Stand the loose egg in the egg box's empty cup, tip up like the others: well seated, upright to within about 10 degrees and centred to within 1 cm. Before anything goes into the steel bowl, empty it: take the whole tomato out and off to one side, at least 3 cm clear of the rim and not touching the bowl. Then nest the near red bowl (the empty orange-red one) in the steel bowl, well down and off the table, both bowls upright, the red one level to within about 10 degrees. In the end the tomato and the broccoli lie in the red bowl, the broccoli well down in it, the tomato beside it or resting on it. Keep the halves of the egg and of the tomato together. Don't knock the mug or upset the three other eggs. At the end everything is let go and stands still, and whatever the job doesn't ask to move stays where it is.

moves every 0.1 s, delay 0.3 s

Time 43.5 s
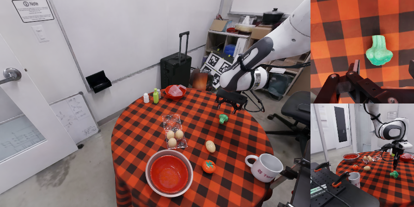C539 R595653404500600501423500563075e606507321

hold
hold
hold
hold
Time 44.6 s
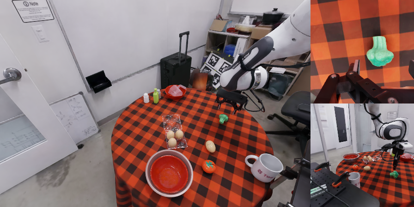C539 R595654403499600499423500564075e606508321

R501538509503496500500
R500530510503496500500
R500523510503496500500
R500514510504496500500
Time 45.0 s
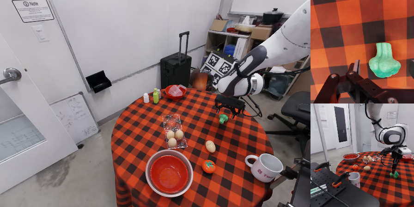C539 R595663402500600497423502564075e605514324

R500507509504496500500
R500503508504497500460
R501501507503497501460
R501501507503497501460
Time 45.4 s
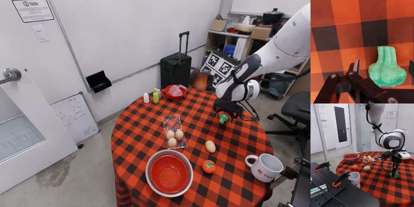C539 R595670403500600497422502563075e605519327

R501501506503497500460
R501502505503497500460
R501502504503497500460
R501502504503497500460
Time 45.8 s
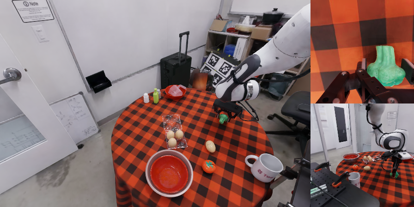C539 R595670404500600497422501563054e605520327

R501502505503497500490
R501502505503497500490
R501502505503497500490
R501502505503497500490
R501491505503497500490
R501481504502498500490
R495461496
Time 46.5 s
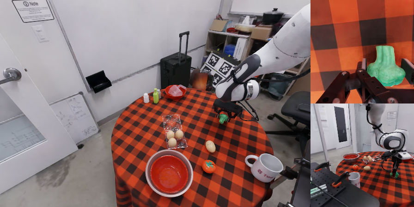C539 R595670404500600497422501562054e605519327

R490442490501498500490
R475434470500496499490
R462434449499495499490
R449448429498493498490
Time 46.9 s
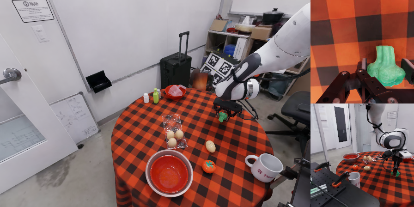C539 R594667406499600500421499561054e605517326

R444462418497493497490
R443476414498493496490
R445483416499493496490
R447487421500492496490
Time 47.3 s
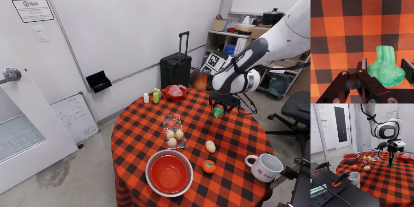C539 R579652398497600501417496556054e601506317

R447488424501492497490
R446488426502492498490
R445487428502492498490
R445487428502492498490
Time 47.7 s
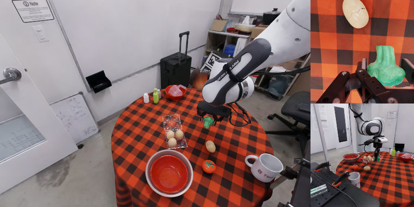C539 R557649375498600498412499547054e593499305

R444487430502492498490
R446489433502492498490
R448491435502493498490
R451497442502495498490
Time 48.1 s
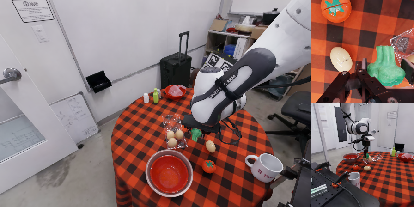C539 R533648352498600498407499537054e585497293

R453503449502496498490
R462516460501497498490
R469530469501498497490
R483541483501499497490
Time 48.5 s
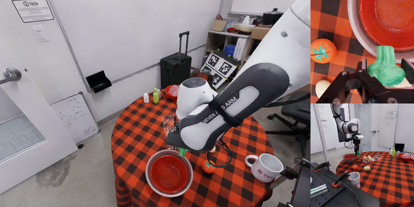C539 R518647334498600499405498530054e580497285

R491546494502500497490
R496544502502501498490
R498539505502502499490
R497529504
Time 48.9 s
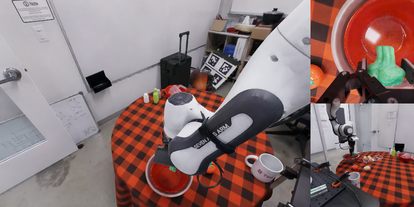C539 R508654323498600497404499527054e574503281

R497522503
R496512502
R497505501
R497501501
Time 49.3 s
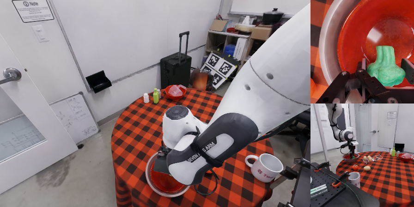C539 R508665324500600498404500526054e570511283

R498499501
hold
hold
hold
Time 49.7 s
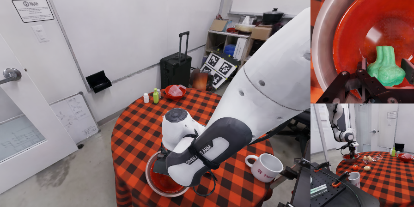C539 R508667324500600498404500526054e569513284

hold
hold
hold
hold
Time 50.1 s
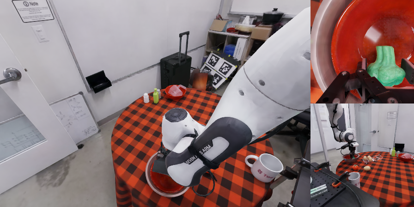C539 R507667324499600499404500528054e569513284

hold
hold
R502501500501499500514
R502500500501499500511
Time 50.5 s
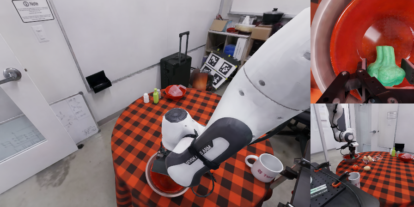C539 R507667324499600499404500529054e569513284

R502500499500499500511
R502500499500500499506
R502500499
R502500499
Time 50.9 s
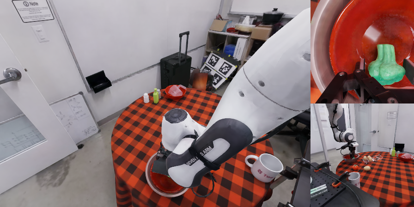C539 R507667324499600500404499528062e569513284

R502499499
R502499499
R502499499
R502499499
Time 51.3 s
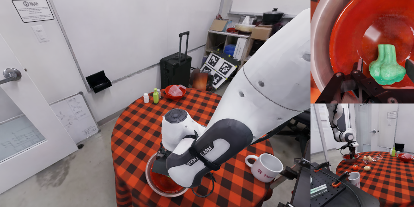C539 R507667324499600500404499528065e569513284

R502499499
R502492499
R502484499
R504472499
R506460499
R524454499
R542453499
R567457499499500498516
R585460499499499499516
R594465500499498500514
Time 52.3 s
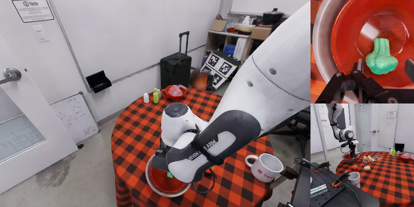C539 R507660326498600501404498529065e571508283

R597469501499497501505
R587476500499497501500
R576481498499497502500
R553493495499497502500
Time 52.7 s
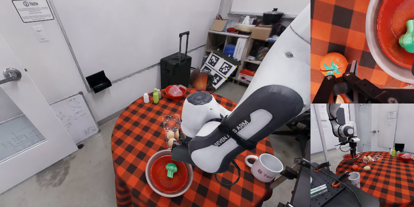C539 R531652328501600501405501530082e581495284

R535504493499497502500
R517511493499497502500
R507515495500498502500
R502512497
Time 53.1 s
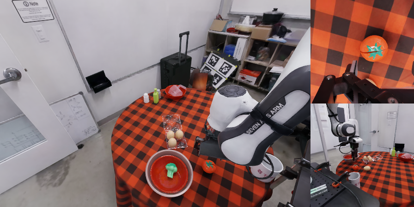C539 R549650329502600500405502530082e589489286

R501509499
R501505501
R500502502
R500501502
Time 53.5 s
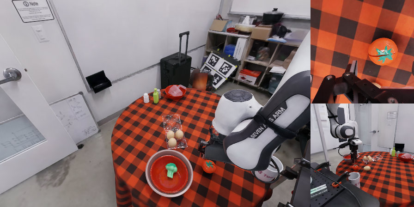C539 R552653327501600500404501529082e589490288

R500501502
R500501502
R500501502
R500501502
R500501502
hold
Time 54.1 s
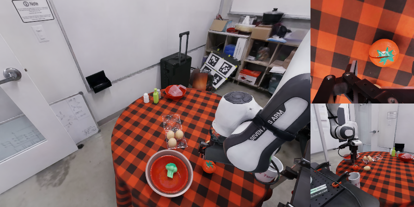C539 R552654327501600500404501529082e588490289

hold
hold
hold
hold
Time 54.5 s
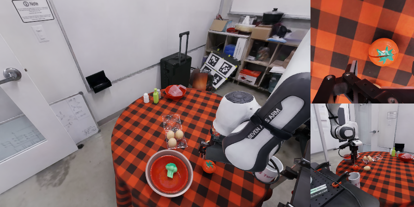C539 R552654328500600500404500529082e588491289

hold
hold
R500509500
R499518500
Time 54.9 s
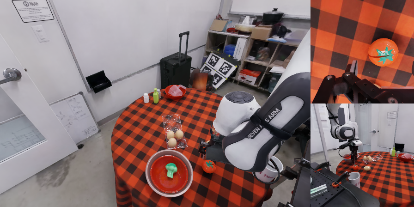C539 R552654328500600500404500528082e588491289

R498529500
R496537501
R495537503
R494535504
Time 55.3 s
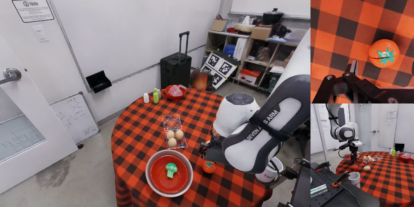C539 R553657327500600500404500528082e587493291

R493528504
R493522504
R493514504
R494507504
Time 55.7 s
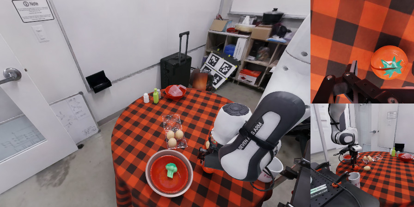C539 R553666326500600500404500528082e583499294

R495503503500500501460
R496501503500500501460
R496500502500500501460
R497500502500500500460
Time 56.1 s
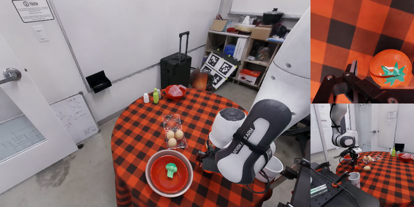C539 R552670327500600500404500528080e581504296

R497500502500500500460
R497501502500500500460
R497501502500500500460
R497501502500500500460
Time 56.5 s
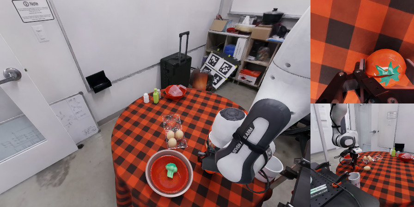C539 R552670327500600500404500528060e581504297

R497501502
R497501502
R497501502
R498501501
R499490500
R500480500
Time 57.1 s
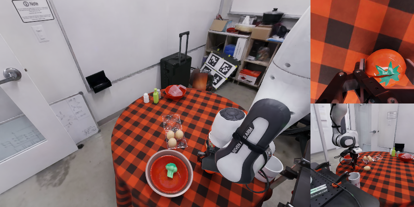C539 R551670327500600500404500528060e581504297

R496459498
R493439495499502499490
R482428488499505499490
R473424479498507499490
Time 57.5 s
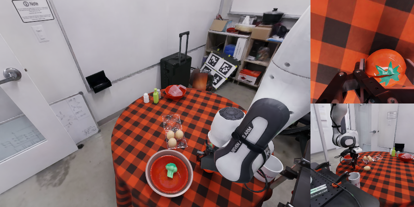C539 R550669328499600501404499528060e582503296

R457436468498511499490
R446450461498513498490
R436470460498515498490
R429485463499515497490
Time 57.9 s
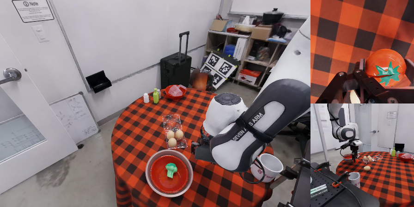C539 R539651328498600501405498531060e584493285

R431501470499514497490
R435513477500513496490
R446528485500512496490
R455539491501510496490
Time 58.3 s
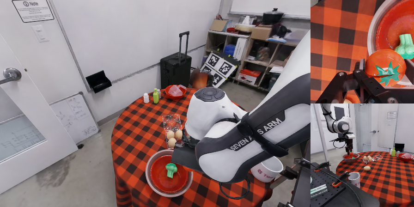C539 R517643315496600499409497542060e581491274

R471546497501508496490
R483548499500506497490
R492544501500505497490
R495537502500504498490
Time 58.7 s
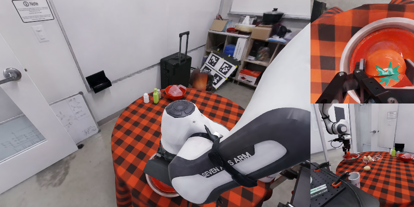C539 R503649310497600500412498548060e574499271

R495527503500504500490
R494519503500504501490
R495510502500504501490
R495504502500503501490
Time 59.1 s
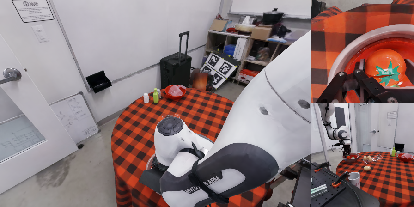C539 R502663309500600499413501549060e567510271

R496500501
R497499500
R498498500
R498498500
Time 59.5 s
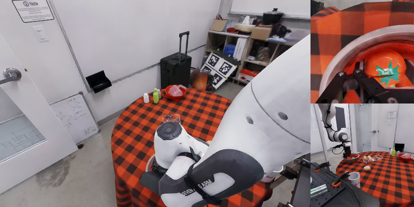C539 R501667310500600499413500550060e565513272

R498498500
R498498500
R498498500
R498498500
R499499501
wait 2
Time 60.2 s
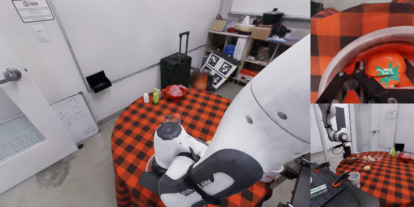C539 R501667309500600499414500550060e565513273

hold
hold
hold
R501499500501500499514
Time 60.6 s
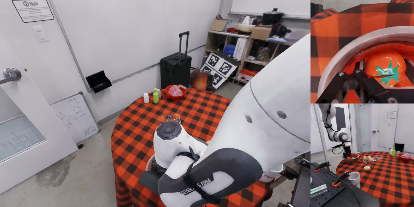C539 R500667310499600499414500552060e565513273

R501499500501500499510
R501499500501500499510
hold
hold
hold
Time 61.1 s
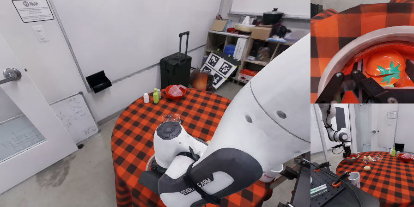C539 R500666310499600499415500553070e565513273

hold
hold
hold
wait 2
R502492500
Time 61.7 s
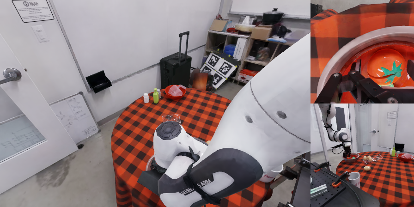C539 R500666310499600499415500552070e565513273

R502485501
R504470501499498499500
R505456500498496498500
R514447500497486493500
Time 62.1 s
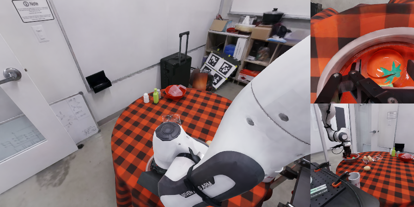C539 R500666310499600501415499552070e566512272

R524444501496475488500
R534450503494465484500
R541459505493458481500
R543469506492455480500
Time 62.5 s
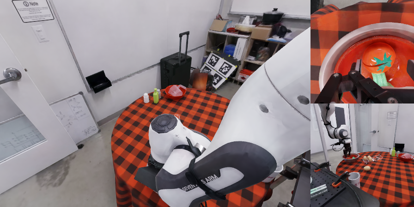C539 R500655312504600501410503543070e568507271

R542477507490453480500
R538483507489452479500
R535487508488452479500
R532489508487452479500
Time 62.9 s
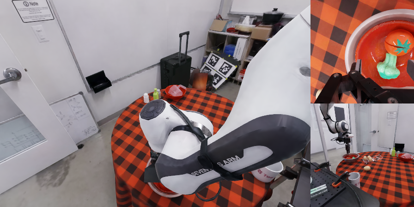C539 R511645314524597503403524503070e572501271

R529491507487452479500
R528494507486452479500
R527496507486452478500
R527497507486453477500
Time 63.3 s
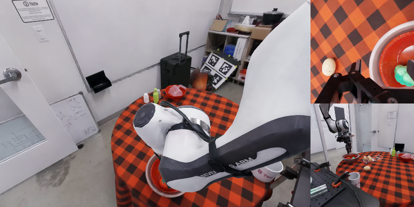C539 R523642317542590511420543458070e572500271

R528499506486453476500
R530500505486453476500
R531500504487452476500
R532499503487452475500
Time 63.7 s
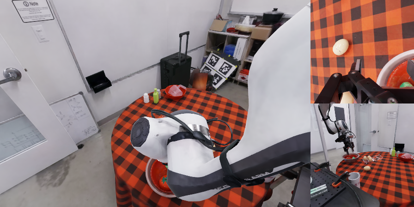C539 R529640321552582524453551428070e572501270

R533498502487453475500
R533497502488453476500
R532496502488453477500
R534496502489453477500
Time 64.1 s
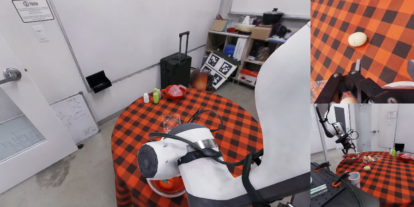C539 R537640325556571544504550413070e572501268

R536495503489453477500
R538496504491453477500
R540498504492453476500
R542501505494454477500
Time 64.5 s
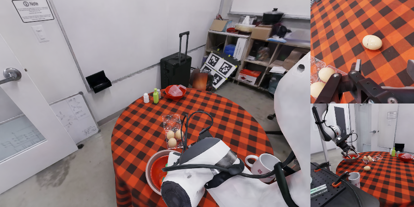C539 R545641330546561565554538425070e573499265

R544504506495454477500
R540511509497458479500
R536518511499461482500
R525526512499470487500
